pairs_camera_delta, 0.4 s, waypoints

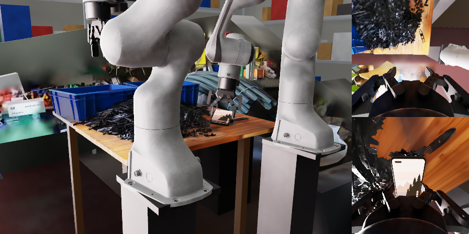R 193 -7 1314, -15 98 11, 96 17 -21, 77. L -236 -196 995, 1 98 22, 58 17 -79, 85. Camera 337, 0 -97 -23

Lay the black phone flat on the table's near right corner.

R: position x=+2 y=-16 z=-3 rotation rx=-0.1 ry=+0.1 rz=+0.1 grip=-40
